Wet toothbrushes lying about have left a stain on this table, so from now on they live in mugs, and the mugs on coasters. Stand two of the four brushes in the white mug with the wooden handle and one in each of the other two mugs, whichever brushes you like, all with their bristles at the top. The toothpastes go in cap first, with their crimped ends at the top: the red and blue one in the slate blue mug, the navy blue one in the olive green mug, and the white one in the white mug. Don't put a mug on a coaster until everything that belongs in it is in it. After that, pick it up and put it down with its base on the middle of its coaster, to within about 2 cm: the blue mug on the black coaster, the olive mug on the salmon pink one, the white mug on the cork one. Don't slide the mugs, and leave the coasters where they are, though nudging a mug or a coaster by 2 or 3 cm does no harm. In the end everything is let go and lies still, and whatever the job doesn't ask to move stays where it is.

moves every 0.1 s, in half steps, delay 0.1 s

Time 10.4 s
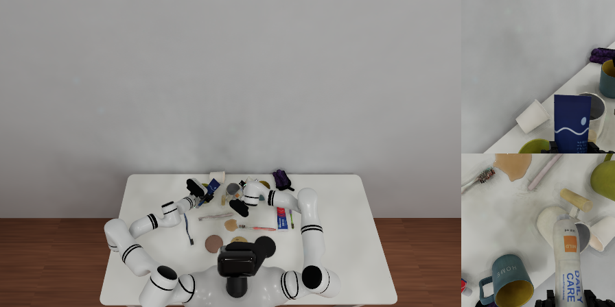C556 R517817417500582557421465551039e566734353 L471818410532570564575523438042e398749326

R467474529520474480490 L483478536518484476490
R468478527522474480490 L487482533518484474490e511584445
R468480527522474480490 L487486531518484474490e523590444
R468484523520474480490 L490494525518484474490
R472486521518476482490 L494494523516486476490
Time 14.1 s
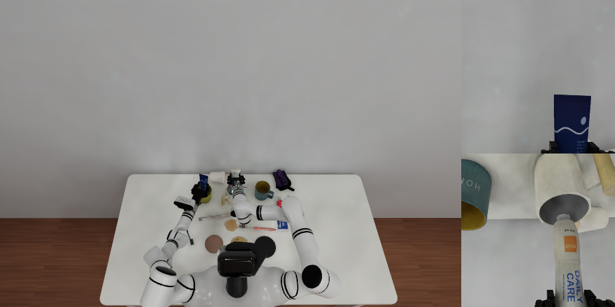C556 R503816431492553585400495494039e556748350 L462837430527523594596497473043e430787315

R500552498e496550480 L504500502500500500518
R500550496e498548478 L502504500
R504562500 L502504498
R504566496 L491502473
R497554494 L485496447
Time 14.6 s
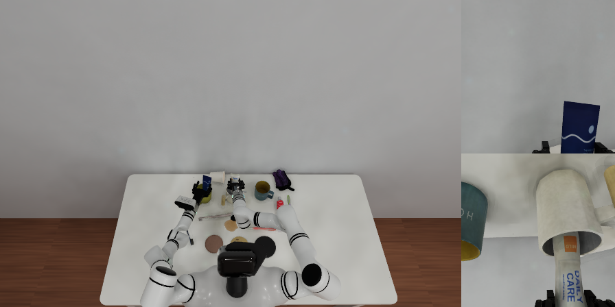C556 R503830431492553585400495494039e553759346 L464836429528522593596497472061e430787314

R500540496 L474502444497488490461
R500532496 L475508452494476482461e505524429
R502518498498500498523 L489508453492472477474e527524429
R502508496498500498523 L491508453491470471493
R502502500500500500520e507512493 L489510449489472471500
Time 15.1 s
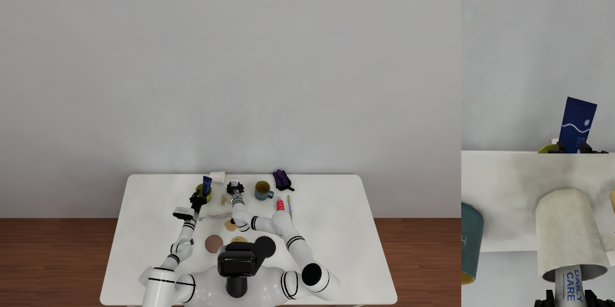C556 R503838431492553584400495494048e550763342 L459835417515522596598486487024e429793296

R502502500500500500505e507512493 L495512446485474473500
R513498473 L490512441483474473500
R521484450 L492514436481476472500e522498434
R539480448496502498500 L486516439479480474500
R553484451492502499500 L480516444480484478500
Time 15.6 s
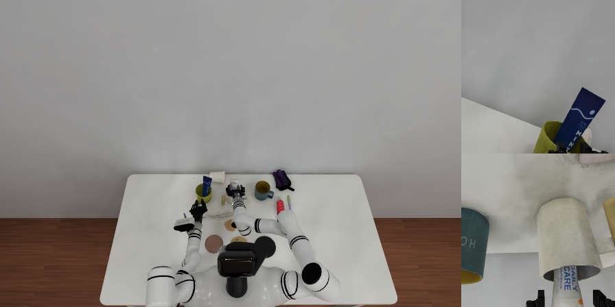C556 R505836424492554584400495493061e556764343 L458837403501533594593466511024e439795278

R554488457492504499500 L485516449480488482500
R559492462492504497500e564508494 L489514453481490486500
R560496460492502497500e567510487 L489514451479492486500e454490480
R566500459492504501500 L487514449477494488500e423488495
R544498478 L483510470486498497500
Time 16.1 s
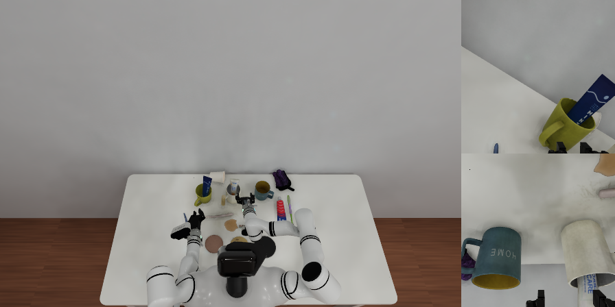C556 R517834411494561579400496495061e571763344 L456840390498550587587457527024e437792269

R544498482496502498500 L485508473486500499500
R553500471494502499500 L491510465480502500500
R567502467492504499500e564508474 L486510459476502500500e438486522
R544500482e544512476 L490506475486500501500e454490521
R547502483496504500500 L490504481486502503500
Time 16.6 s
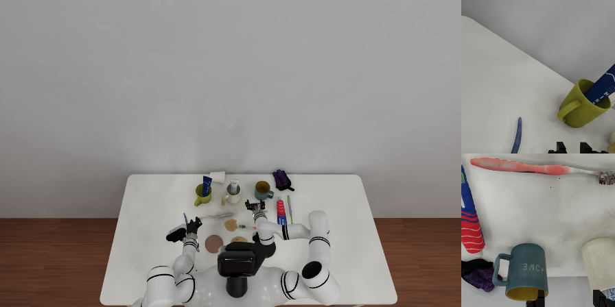C556 R530836403495566575400497496061e584763341 L452843381498564577586462534024e423790271

R554504475496502498500 L491508473480504506500
R568506471494502499500 L489508469478506506500
R545500484 L494504480486504503500
R547502487498502500500e543506468 L492502485486504505500
R554506479494502501500e550504459 L492506479483504508500
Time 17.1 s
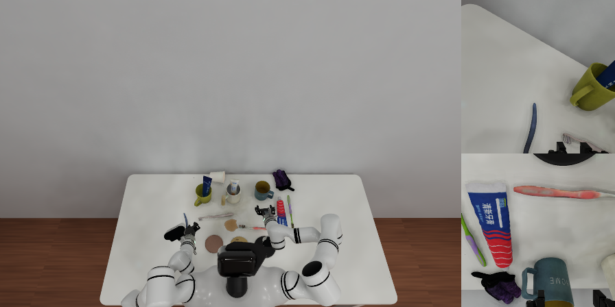C556 R541838396496570571400498497061e594761336 L450845375498575566588471537024e416788277

R572512473492504499500 L490506477481506508500
R545504486 L495502486486504505500
R545506488498502498500 L493500491487504507500
R547508485496500498500 L492504485485506510500
R557510484494502497500 L495502486485506510500
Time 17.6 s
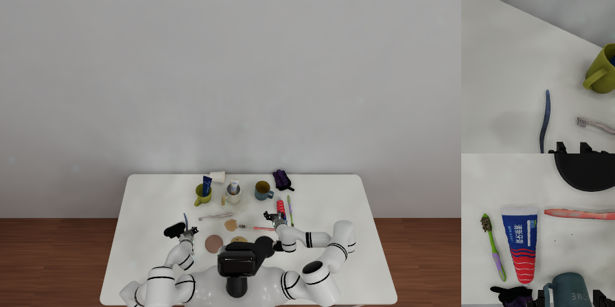C556 R554842390497575566400498498061e604759329 L448847369494584553591483537024e413787284

R543504490e531494467 L495502488489504507500
R534504495496502498500e525500469 L497500492490504505500
R528506495 L497502492490504505500
R524504500498502500500 L497500494493504507500
R522504502498500498500 L497500494492504505500
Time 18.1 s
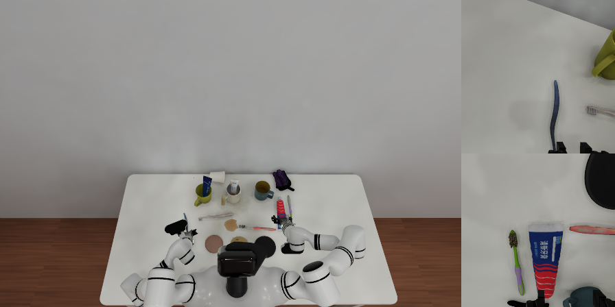C556 R562845386499579561400499499061e610757324 L446848366490589544593493535024e413787290

R521500506 L500500496494502503500
R517500504500500498500 L498500498496502504500
R517500504 L498502496494502505500
R515500505500500500500 L500502496494502503500
R515500505 L502500498496502502500
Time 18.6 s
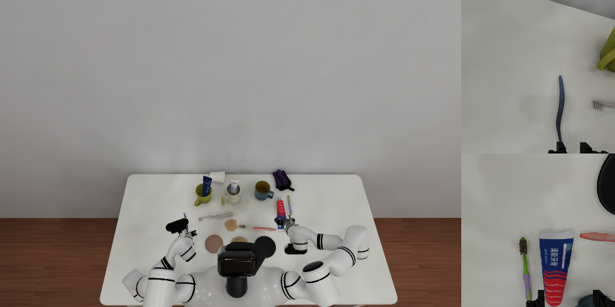C556 R566846384500581559400500500061e612755323 L445849364487591539594498534024e414787293

R511498507
R505494508
R503492510
R501494510
R501494508
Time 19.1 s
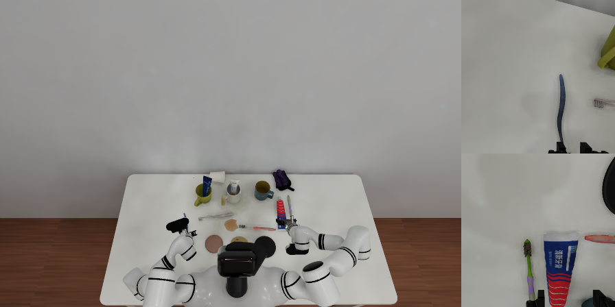C556 R568847384500581558400500500061e613754323 L445849364487591538594500533023e414787295

R499494508
R501496506
R500498504
hold
hold
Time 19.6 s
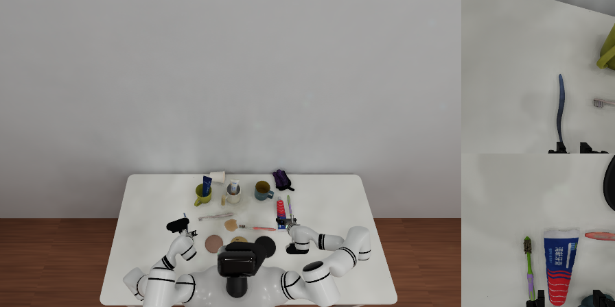C556 R568846385500581559400500500061e613755322 L445849364487591538594500533023e414787295

R499526512
R500554524498498500500
R500548516
R498546518
R497556526
R496538517e482532496
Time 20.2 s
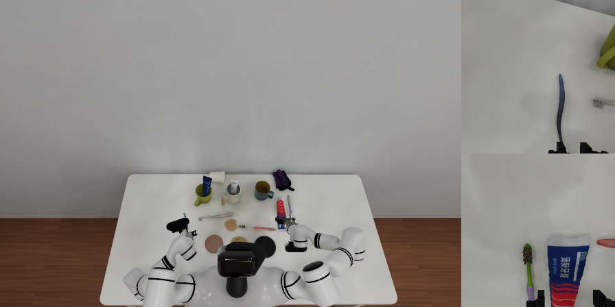C556 R569858390500581559400500499061e610760323 L445849364487591538594500533023e414787295

R493528515e483528496
R498538516
R500534516 L494524519
R493520513 L487548535
R495510509 L486536525
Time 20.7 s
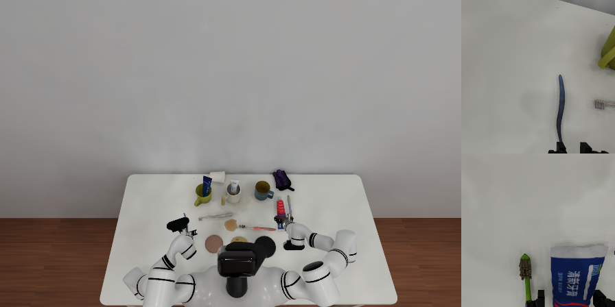C556 R569866394499581558400500499061e605766323 L444852367487591538594500533023e414787295

R496504504500500500460 L488536525
R498500500500500500460 L487550535
R498500500500500498460 L489550531
R500500500500500498460 L494540525
R498500500500498500460 L496530517
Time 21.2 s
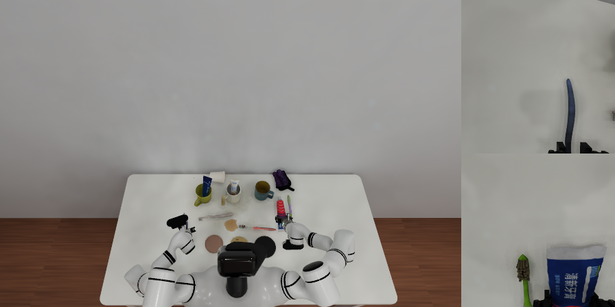C556 R568867395500581558400500499044e604766324 L441864374487591538594500533023e415787298

R498500500500498500460 L497520512
R500476502 L499510506500500500477
R500452504 L500502502500500500477
R497440512499508506490 L500500500500500500489
R495440515497516514490e518472504 L500500500500500500493
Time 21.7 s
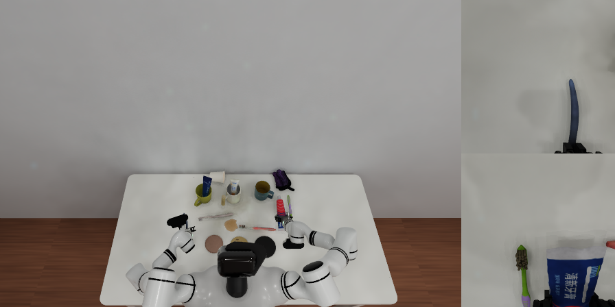C556 R567862395499582558400499500044e606763325 L441868376487591538594500533008e416787299

R493448515496522520490e516478500 L502476502500500500493
R497460510494526523490 L504454504500500500493
R497462512492528523490 L507442511499494494493
R490458517494526525490 L509444513497486486493
R488458517494526525490 L516448517494480480493
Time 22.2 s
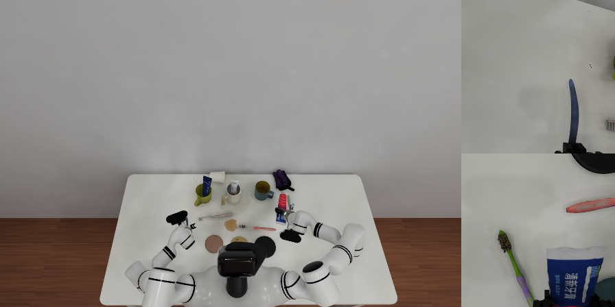C556 R566850398495584554404481522044e609757326 L442859377489592537593497536008e415786301

R490460517492528525490 L517456514492476477493
R488460519492528525490 L522458516493476475493
R490462521494528525490 L524458518493476473493
R490464521494528525490 L526460520491476473493
R490464521492528525490 L528460521491474475493
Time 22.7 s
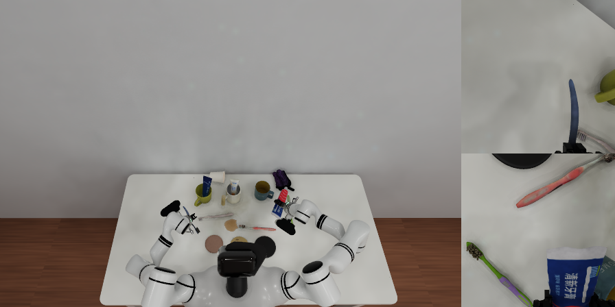C556 R562840402489586550420462546044e610752328 L447847382503595530580479557008e416784309

R488464523492528525490 L530460523491474475493
R486464525494528525490e496502504 L534462523491476475493
R486466525494528523490e494506505 L533462525493476475493
R484472520492528525490 L535462527493476475493
R482472520492526525490 L537464529491476475493
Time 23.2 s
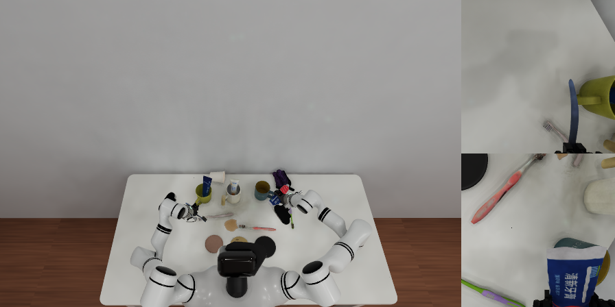C556 R559831408482586548445451567044e610751329 L455837388520595526557468575008e420782318

R482470524492526525490 L539466528491476475493
R482472526492528525490 L539466530493476473493
R480472526492528525490 L537466531493476473493
R480472524492526525490 L539468532491476475493
R480472526495528527490 L541468532491476475493
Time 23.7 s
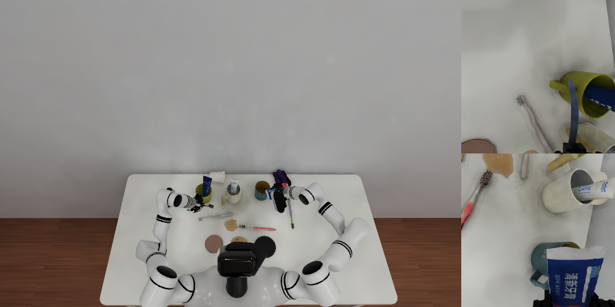C556 R554824414475584547475447581044e608751331 L464828396536590526529463588008e425779325

R480476526495528527490 L541468532493476475493
R480476524492526525490 L539472532493474475493e508488515
R480476524492526525490 L539474532493474473493e508488515
R480476526494528525490 L534472535493476475493
R480480524494528525490 L536476535491476475493
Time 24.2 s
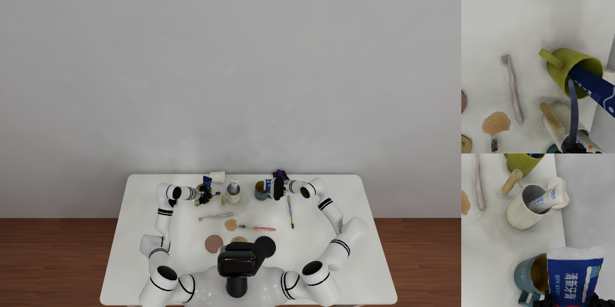C556 R550818420468581549509451587044e605752333 L474821405550581530498466594008e428776329

R480480526494526525490 L541476532491476473493
R482482526495526527490 L539478530493474473493
R480482524495526527490 L537482531493474475493
R482486522492528525490 L535486529491476475493
R484488522492528525490 L535484529491476475493e508502499
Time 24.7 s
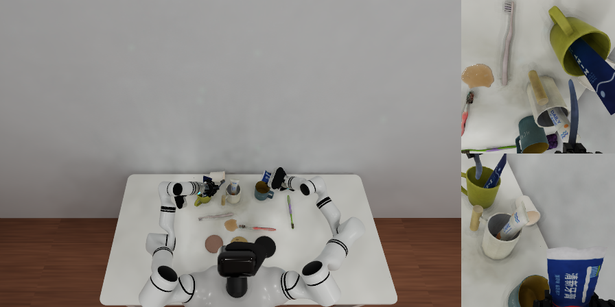C556 R546814425463576553542463583044e603754334 L483815413561570538469477592008e433776331

R482486524494526525490 L535486527493474473493e506506495
R484490522494526525490 L529488527493474475493
R486492519494526525490e486524497 L526494524491474475493
R488492517494526525490 L526494522494478477493
R493502507495516515490 L517498512496486484493
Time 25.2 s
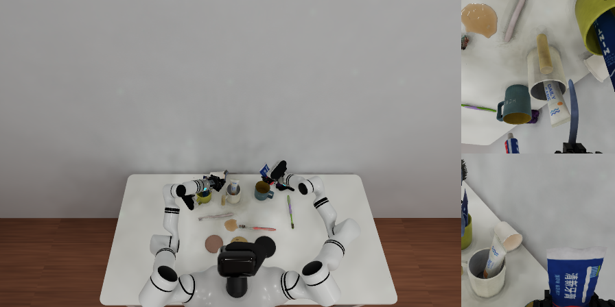C556 R543811431460571558568480571044e600758335 L491812420566557549444494583008e437778330

R493500507497512512490 L513502511495486486493e493506491
R493496511498516516490 L511502513494484484493e489506491
R493498511497516514490 L505500514497486486493
R495500507497510508490 L503502508497488490493
R493496507499510510490 L509502505495488488493
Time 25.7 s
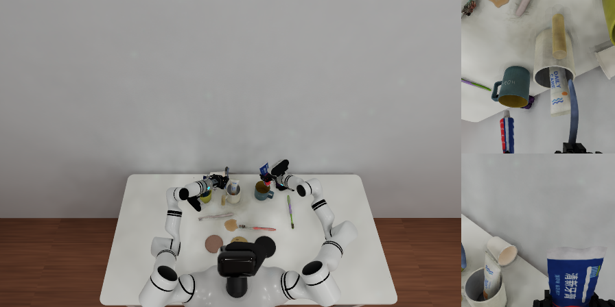C556 R541812432460569561578492561044e598761334 L495811423566551555434504575008e437780328

R493496509497514514490 L509502509494486484493e493506491
R493500509497516514490 L509502509496486484493e489506489
R495500507497514512490 L499502510497488488493
R496498502501506506490 L497500506497494494493
R498496502
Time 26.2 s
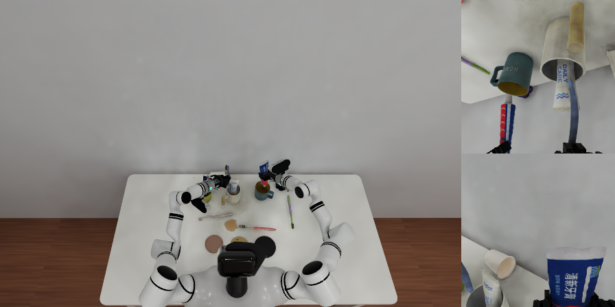C556 R540812434460566563585501552044e597763333 L497812426566545560428514568008e438782326

R498496502
R498496502
R498496502
hold
hold
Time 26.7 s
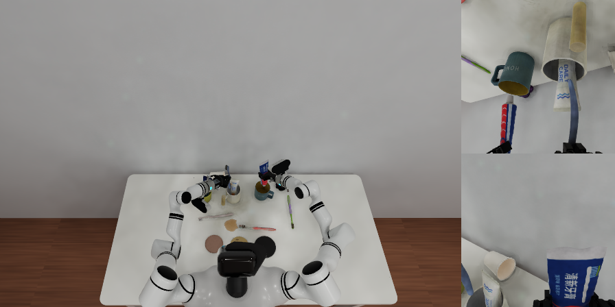C556 R540812434460566564585502552044e597764333 L497812425566545560428515568008e438782326

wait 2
L500528500502498502493
L500554500
R500522502 L502574496
R498544502500498500490 L502572498e487502493
R500542498 L502548498e480498498
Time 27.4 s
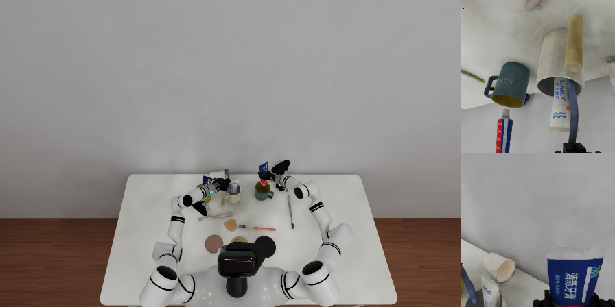C556 R540814435460565564585501552044e596765332 L497822425565545561428514568008e439783324

R498546498 L490544503
R498560500 L492556505
R499572494 L502560498
R500564496 L506546499
R498552498 L506532499e499492510
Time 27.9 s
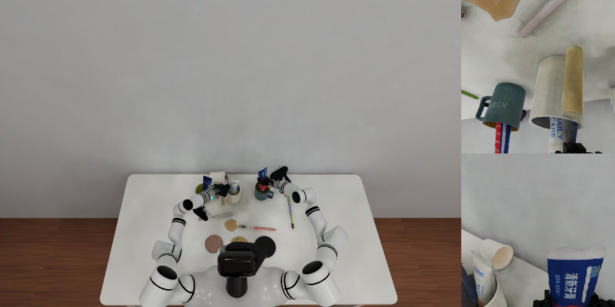C556 R540827435459565564585501553044e593769331 L496836426565546561427514567008e438783324

R498546496 L506526499e495492511
R498534498 L494510505500498500520
R498528498 L496502504500498500520
R498514500498500502517 L500500502500500500516
R498504500498500502517
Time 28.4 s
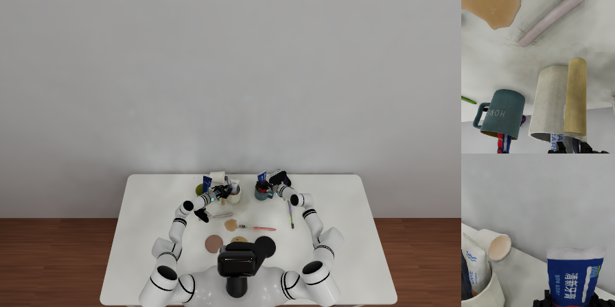C556 R540836434459565564585502552045e589772330 L497840426565545561427515567025e438782325

R498500500500500500515 L482490482
L464480463
R512490481 L447488455499510514500e425500471
R526480461 L445494451494520525500e419478496
R545482451493506495464 L440490464497522526500
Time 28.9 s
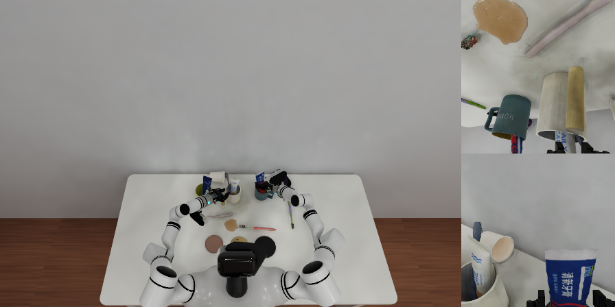C556 R540834432458565564585503552060e591773329 L492837417566550556431513571027e429783321

R553490445487512493464 L449494469498520524500
R546492453491510493476e525510463 L467500471496516518500
R548502453491512493494e519514464 L471502475496514518500
R547512443485516493500 L473502472496516520500
R551512445485514493500 L473502472498518518500
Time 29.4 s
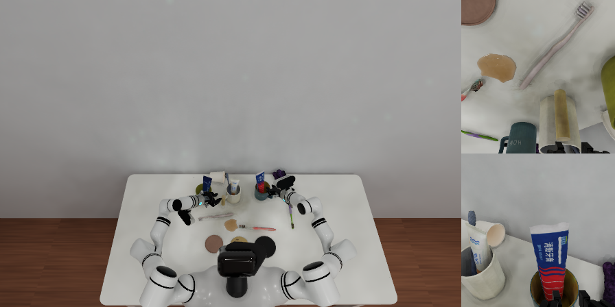C556 R551832420467572562590505542025e599774319 L482837409564564543442503581027e419778323

R553512449487514493500 L473504474498518518500
R555518446487516493500 L477508472496518518500
R551520449487514493500 L480506476496516518500
R553522451487514493500 L480508478496516518500
R553526451487516493500 L482510478498518518500
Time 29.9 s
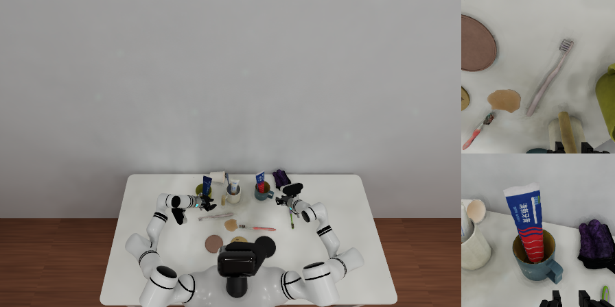C556 R563835407479580556595505529025e604775312 L476839402558575531455498589027e415773326

R551526451487516493500e501512470 L482510478498518518500
R548528455487514495500e498512476 L484512479496518518500
R540532458486514497500 L488512485498516518500
R537528464487514495500 L491510489498514516500
R528520475491510495500 L495508490497510510500
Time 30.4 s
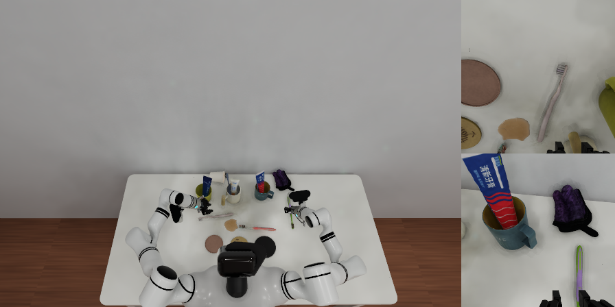C556 R575842396489586549599503516025e605776307 L472842396549585520470495595027e416769330

R520518480492508497500 L495508492499510510500
R516518482492510497500 L495510492499510510500
R517518486492510497500 L497506494499508508500
R511514491494506499500 L500506496499506506500
R511512491496504498500 L502506496499506506500
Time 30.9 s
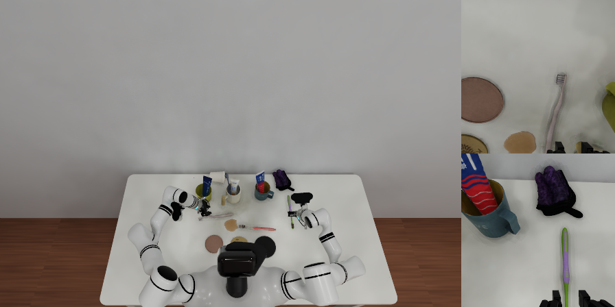C556 R579846392495590544600502507025e604777306 L471844394543589516477494597027e417767332

R511510491496506496500 L502506496499506506500
R511512489494506497500 L502506496498506504500
R509512491494504499500 L500506496498506504500
R506508495 L500504496498504504500
R502504498
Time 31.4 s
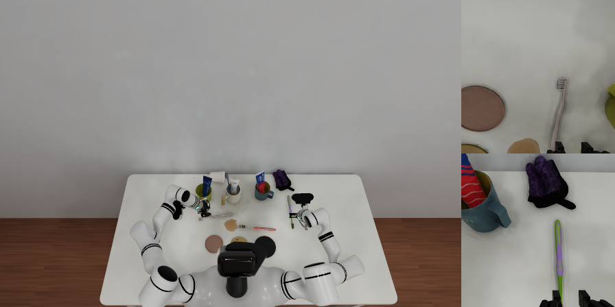C556 R582848390498591541600500503025e603777307 L471845393539591513482494598027e419766334

hold
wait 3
R502524516
R499548534500502498500
R497538528
R491536529 L506530501500502500500
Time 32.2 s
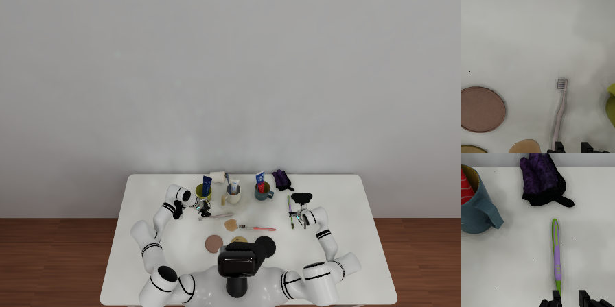C556 R582854394500592540600500502025e601778310 L471846393539591512483494598027e420766334

R497548534 L511558505502504500500
R496536522 L514546501
R494530519 L516546502500502498500
R496536522 L517560506
R496532517 L522558504
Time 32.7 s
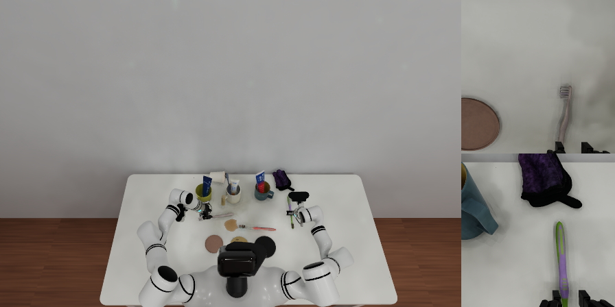C556 R582864400500592540600499502025e596779315 L472858394539591512485494599027e425769335

R495520513 L526546503
R497510506500500500474 L520532504
R498504504500500500474 L516522502
R498500502500500500486 L510510503502502500488
R500500500500500500488 L506502501502502500488
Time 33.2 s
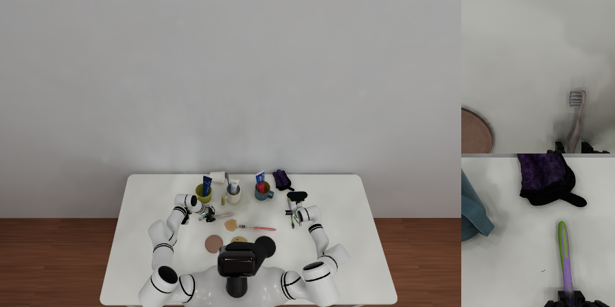C556 R582868402500592540600500502012e594779317 L476868395539591512485494599025e434771336

R496476500500498500488 L502500502500500500478
R492452503500498500488 L500502502500500500484
R489442507499508506490 L502500502502500500491
R486442505495516513490e502490516 L502500500500500498491
R479448508492520519490 L498478500500500500491
